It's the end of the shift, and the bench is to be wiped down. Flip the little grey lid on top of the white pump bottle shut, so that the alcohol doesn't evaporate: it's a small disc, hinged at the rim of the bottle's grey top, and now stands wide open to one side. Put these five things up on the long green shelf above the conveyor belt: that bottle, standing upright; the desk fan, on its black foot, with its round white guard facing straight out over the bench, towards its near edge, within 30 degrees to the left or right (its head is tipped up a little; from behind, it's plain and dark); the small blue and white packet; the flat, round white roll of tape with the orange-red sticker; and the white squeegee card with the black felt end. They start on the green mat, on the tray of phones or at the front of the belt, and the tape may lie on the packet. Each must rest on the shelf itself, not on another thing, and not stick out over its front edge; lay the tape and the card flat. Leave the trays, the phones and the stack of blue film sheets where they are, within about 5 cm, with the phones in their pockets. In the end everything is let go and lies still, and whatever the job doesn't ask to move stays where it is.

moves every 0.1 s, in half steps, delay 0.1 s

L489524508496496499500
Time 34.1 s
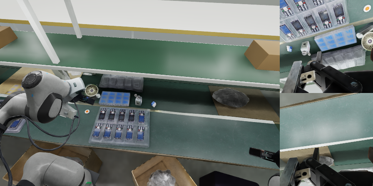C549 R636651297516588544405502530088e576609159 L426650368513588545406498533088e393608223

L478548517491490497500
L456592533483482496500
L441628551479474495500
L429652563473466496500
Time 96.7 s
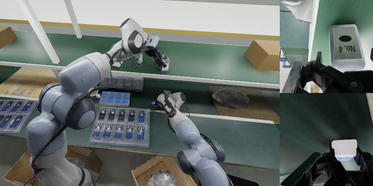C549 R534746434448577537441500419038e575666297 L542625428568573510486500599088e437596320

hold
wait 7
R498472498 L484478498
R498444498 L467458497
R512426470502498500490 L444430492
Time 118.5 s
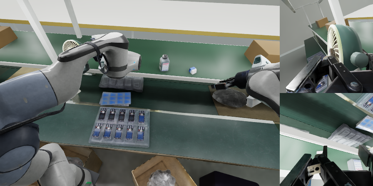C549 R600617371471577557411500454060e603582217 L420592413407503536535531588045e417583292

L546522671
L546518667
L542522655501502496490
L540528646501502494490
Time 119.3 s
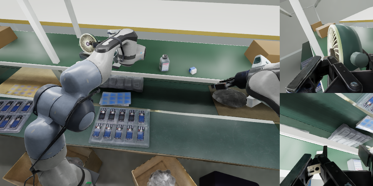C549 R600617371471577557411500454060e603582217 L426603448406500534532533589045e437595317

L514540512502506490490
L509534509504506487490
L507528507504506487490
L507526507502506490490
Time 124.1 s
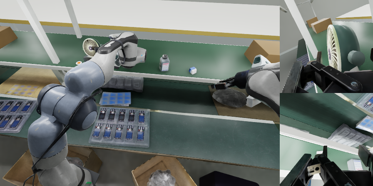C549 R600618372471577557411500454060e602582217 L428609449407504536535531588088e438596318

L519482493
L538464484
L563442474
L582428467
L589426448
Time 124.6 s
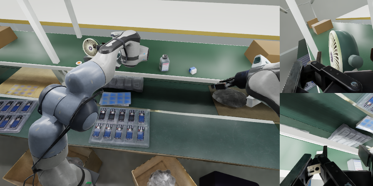C549 R600618372471577557411500454060e602582217 L434602447407504536536531588088e440596317

L587428432
L559450394
L531470362
L507484335
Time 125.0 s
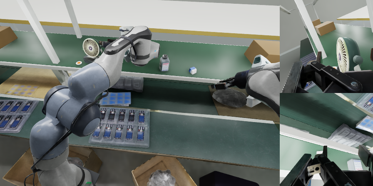C549 R600618372471577557411500454060e602582217 L446594435406504534534531589088e442595313

L488490316
L477494307502508500500
L472498304504510499500
L471504322504512499500
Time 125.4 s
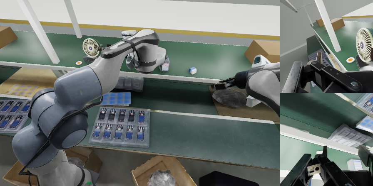C549 R600618372471577557411500454060e602582217 L448591410405504532531532589088e435588302

L472510342504512497500
L471516379504510497500
L474520407504508497500
L475520439504506497500
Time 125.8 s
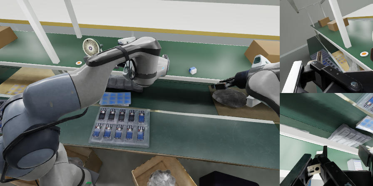C549 R600618372471577557411500454060e602582217 L447589392406503535534532588088e426583292

L478522461503504495500
L482520472503502495500
L482518476503502495500
L484518476503502495500
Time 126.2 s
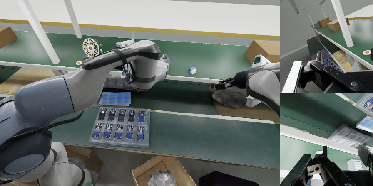C549 R600618372471577557411500454060e602582217 L447589390406502535534533588088e423583290

L484518476503504495500
L485514478
L487510482
L490506489
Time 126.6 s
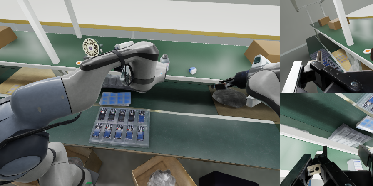C549 R600618372471577557411500454060e602582217 L445591387407504536535531588088e421582289

L496504499
L501504506
L505504509
L506502511
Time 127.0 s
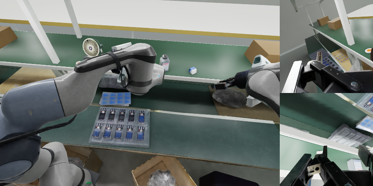C549 R600618372471577557411500454060e602582217 L444591386407504537536531588088e419582287

L505502509
L503500508
L503500506
L503500506
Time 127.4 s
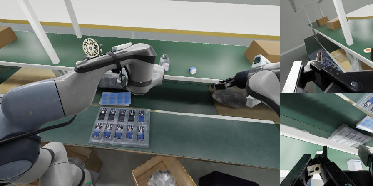C549 R600618372471577557411500454060e602582217 L444592386407504537537531588088e419582287

L505500503
L505498503
L507498503
L507498503
L505498503
L504498501
L502496502
L500496500
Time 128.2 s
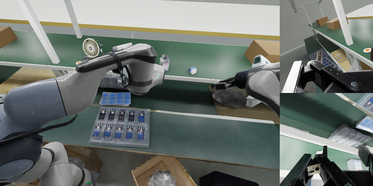C549 R600618372471577557411500454060e602582217 L445592387407504537537531588088e419582287

hold
hold
hold
hold
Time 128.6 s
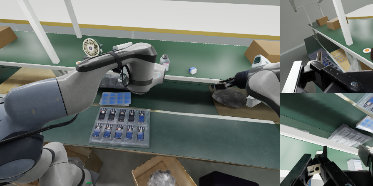C549 R600618371471577557411500454060e602582217 L445592387407504537537530588088e420582288

hold
hold
hold
hold
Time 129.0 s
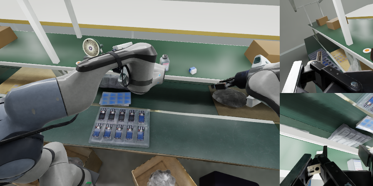C549 R600618371471577557411500454060e602582217 L445592387407504537537530588088e420582288

done
